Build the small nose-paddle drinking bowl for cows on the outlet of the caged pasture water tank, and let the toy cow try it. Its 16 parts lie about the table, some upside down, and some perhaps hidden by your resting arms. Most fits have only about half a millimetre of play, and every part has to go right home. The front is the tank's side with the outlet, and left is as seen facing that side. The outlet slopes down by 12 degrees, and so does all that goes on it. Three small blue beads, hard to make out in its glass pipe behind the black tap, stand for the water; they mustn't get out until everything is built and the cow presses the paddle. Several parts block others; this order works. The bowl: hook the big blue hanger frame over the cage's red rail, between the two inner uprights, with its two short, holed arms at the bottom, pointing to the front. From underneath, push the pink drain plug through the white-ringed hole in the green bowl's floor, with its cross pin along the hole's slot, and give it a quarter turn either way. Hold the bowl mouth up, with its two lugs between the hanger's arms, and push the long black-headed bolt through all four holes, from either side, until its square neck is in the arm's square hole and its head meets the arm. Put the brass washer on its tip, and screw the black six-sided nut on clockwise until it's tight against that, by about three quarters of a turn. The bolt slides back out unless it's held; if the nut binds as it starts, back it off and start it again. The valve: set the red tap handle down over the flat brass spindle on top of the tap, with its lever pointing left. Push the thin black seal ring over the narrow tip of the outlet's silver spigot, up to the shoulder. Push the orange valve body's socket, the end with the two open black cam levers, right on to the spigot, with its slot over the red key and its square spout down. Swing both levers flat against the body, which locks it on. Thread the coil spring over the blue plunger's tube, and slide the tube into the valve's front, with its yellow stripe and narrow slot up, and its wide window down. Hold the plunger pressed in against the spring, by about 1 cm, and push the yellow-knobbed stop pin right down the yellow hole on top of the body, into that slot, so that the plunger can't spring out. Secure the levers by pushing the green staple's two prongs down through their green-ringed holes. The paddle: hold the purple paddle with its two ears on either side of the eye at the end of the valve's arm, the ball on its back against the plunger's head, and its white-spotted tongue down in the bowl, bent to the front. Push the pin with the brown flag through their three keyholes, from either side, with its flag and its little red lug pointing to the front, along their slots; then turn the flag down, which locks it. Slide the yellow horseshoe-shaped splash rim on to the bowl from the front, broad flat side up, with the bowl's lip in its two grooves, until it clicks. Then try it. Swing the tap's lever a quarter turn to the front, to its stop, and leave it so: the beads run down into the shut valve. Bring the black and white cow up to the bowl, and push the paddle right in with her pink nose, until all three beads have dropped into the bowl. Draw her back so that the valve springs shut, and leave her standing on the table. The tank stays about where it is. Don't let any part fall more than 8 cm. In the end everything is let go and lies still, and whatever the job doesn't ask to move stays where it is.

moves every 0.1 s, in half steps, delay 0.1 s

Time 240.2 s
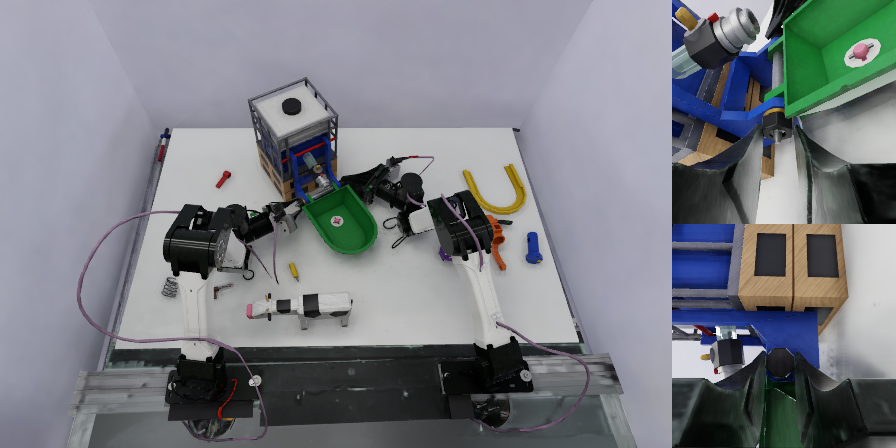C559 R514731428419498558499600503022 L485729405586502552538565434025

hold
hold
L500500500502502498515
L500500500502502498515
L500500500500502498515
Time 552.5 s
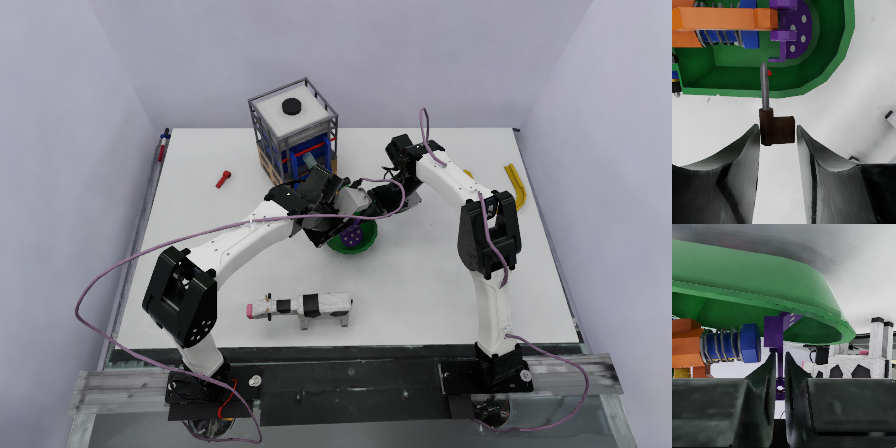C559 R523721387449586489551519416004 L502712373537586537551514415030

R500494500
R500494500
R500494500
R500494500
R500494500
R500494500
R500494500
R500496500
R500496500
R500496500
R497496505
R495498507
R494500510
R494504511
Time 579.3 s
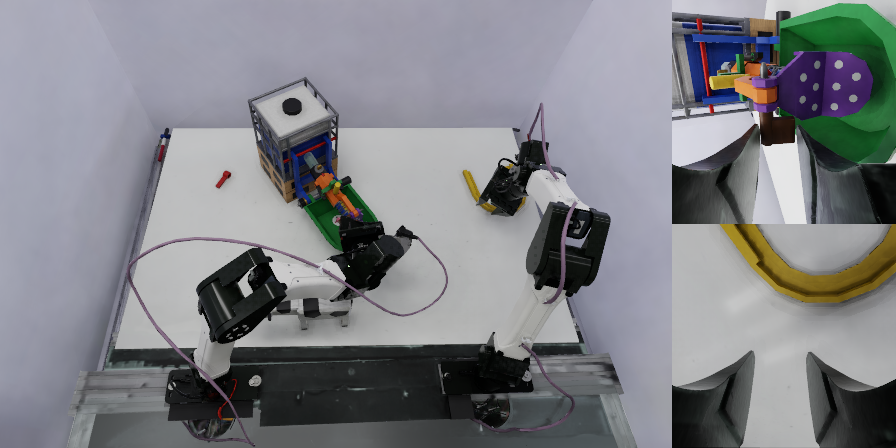C559 R615733407500587549586525456042 L516714382502532595523592468030

R603476541533496456500 L489502494500498508490
R595476538532496458500 L489502494500498508490
R594478536529498457500 L489502494500498508490
R585480534526498459500 L489502494500498508490
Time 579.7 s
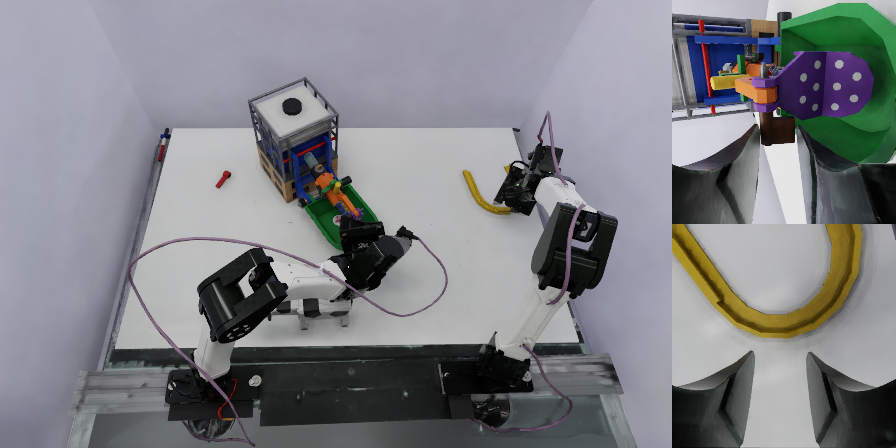C559 R628733410512581557590515460042 L516714382502532595523592468030

R577484534524498462500 L489502494500498508490
R568486530521500467500 L489502494500498508490
R550490524517502474500 L489502494500498508490
R538502522512502481500 L489502494500498508490
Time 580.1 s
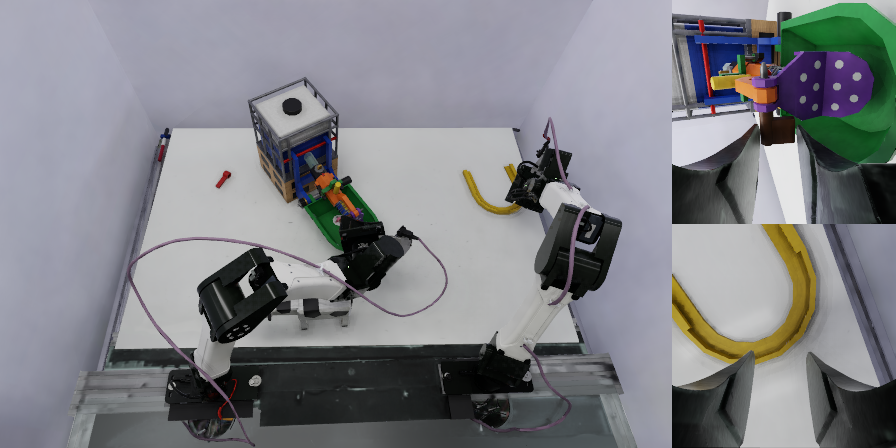C559 R637732412522575563592505462042 L516714382502532595523592468030

R529510522509502486500 L489502494500498508490
R527518519508502488500 L489502494500498508490
R526518517508502490500 L489502494500498508490
R527510519510502490500 L489502494500498508490
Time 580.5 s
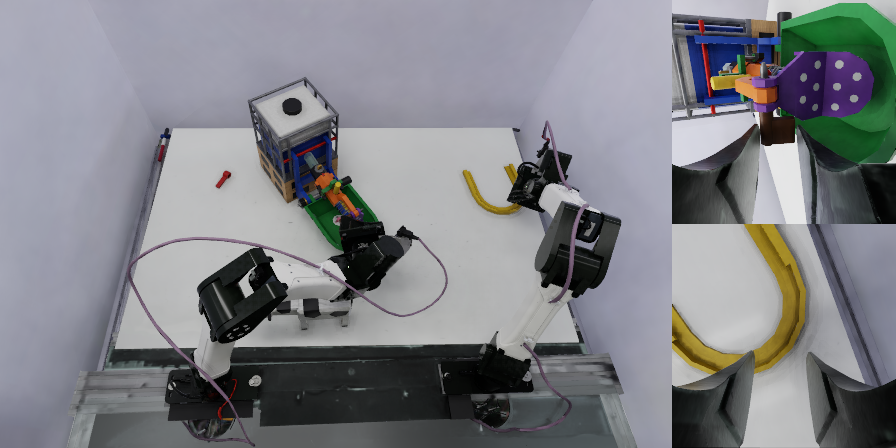C559 R639735414524574563593502463042 L516714382502532595523592468030

R525508519510504490500 L489502494500498508490
R523510520510504492500 L489502494500498508490
R518508516508504492500 L489502494500498508490
R518504515508504492500 L489502494500498508490
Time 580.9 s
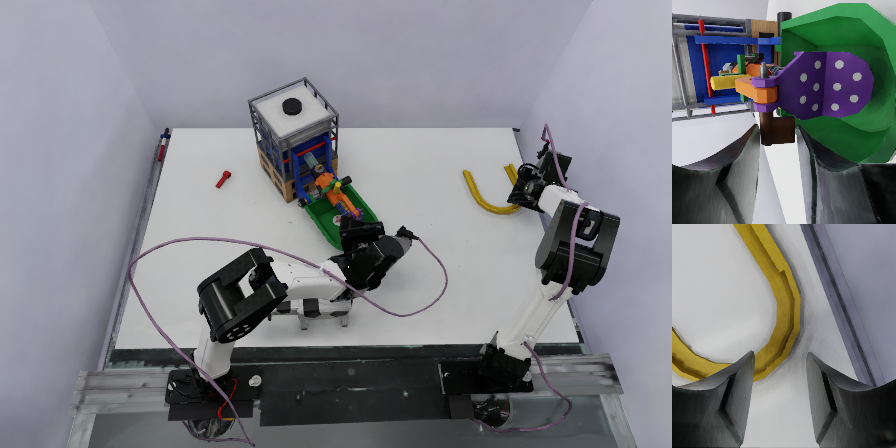C559 R640737415525573564593501462042 L516714382502532595523592468030

R515498511508502492500 L489502494500498508490
R515496511509502494500 L489502494500498508490
R515496511509504494500 L489502494500498508490
R512498510507504494500 L489502494500498508490
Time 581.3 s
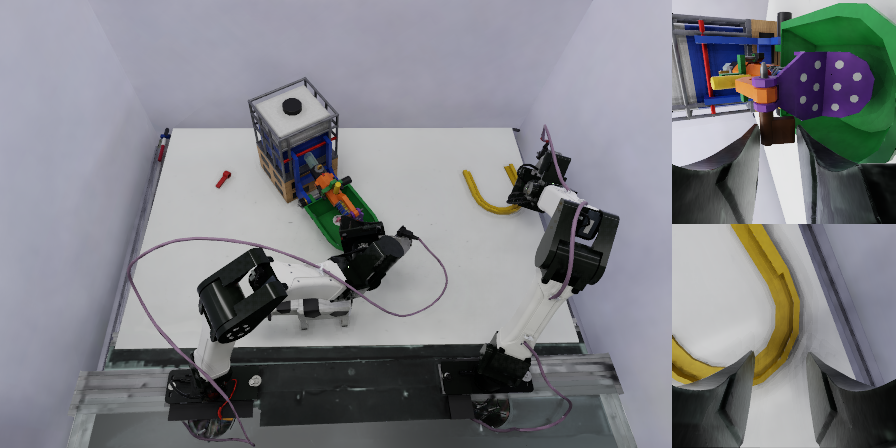C559 R641737415525572564593501463042 L516714382502532595523592468030

R510498508507504494500 L489502494500498508490
R505500505 L489502494500498508490
R503500503 L489502494500498508490
L489502494500498508490
